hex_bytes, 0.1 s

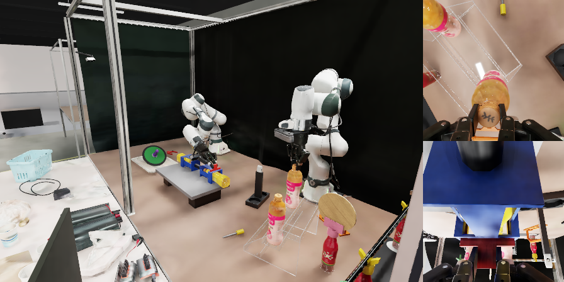R 16 548 1347, 53 49 -69, 79 1 61, 26. L 384 411 1003, 1 100 1, -28 -1 96, 30. Camera 755, 0 28 96, 100 0 0

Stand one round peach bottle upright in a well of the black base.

800800800800800800FFF7FD802808800800800FF9
